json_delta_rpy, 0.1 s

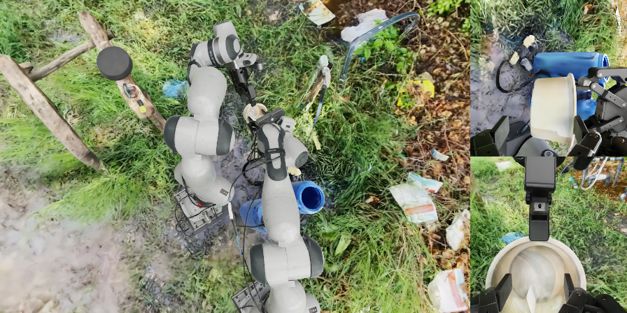R 349 432 510, 3 85 -53, 100 -4 -1, 65. L 349 490 528, -4 -68 -74, 7 -74 67, 79. Camera -28 3 1780, 15 24 -96, 85 -53 0

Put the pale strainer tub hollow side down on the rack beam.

{"right": {"position": {"x": 0.1, "y": 0.1, "z": 0.7}, "grip": 1.00}, "left": {"position": {"x": -0.3, "y": -0.9, "z": -1.3}, "rotation": {"roll": 0.1, "pitch": -0.1, "yaw": 0.1}, "grip": 0.85}}
